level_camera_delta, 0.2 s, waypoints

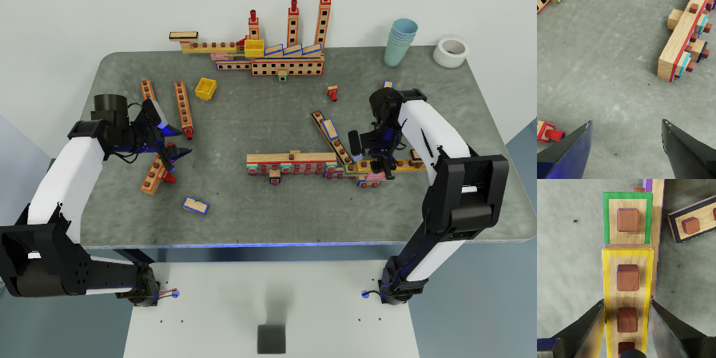R 278 732 437, 5 100 -1, -2 1 100, 31. L -223 644 458, 59 69 43, 49 12 -86, 53. Camera 823, -1 88 48, 100 1 0

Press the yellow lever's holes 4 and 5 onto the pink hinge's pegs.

R502503499500500500469 L500500500500500500501
